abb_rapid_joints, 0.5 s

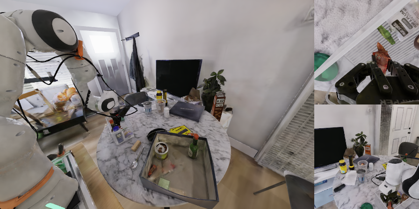R joints 25 29 7 -137 5 167 -99, 400 269 33, -5 7 -100, -83 -56 0, 27. Camera 156 -430 567, 66 59 -47, 63 -77 -8
MoveAbsJ [25.3,29.4,6.8,-136.8,5.3,166.7,-98.7], vmax, fine, tool0;
g_MoveTo 27.0;

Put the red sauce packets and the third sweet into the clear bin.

MoveAbsJ [25.3,29.0,6.7,-137.2,5.3,166.5,-98.6], vmax, fine, tool0;
g_MoveTo 0.0;
